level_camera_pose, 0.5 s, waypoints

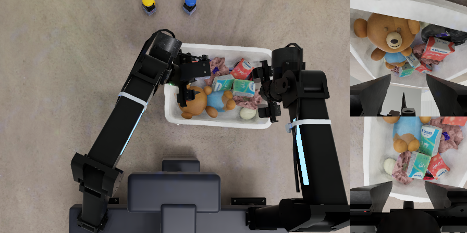R 265 693 88, 2 100 5, -16 -5 99, 66. L 74 704 125, 65 76 -4, -7 11 99, 64. Camera 853, 1 100 2, 100 -2 0
R566673272502600505484495599066 L519676281565576496493511599064

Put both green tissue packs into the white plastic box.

R573665261503597525428484568066 L481667267541590516434517574066
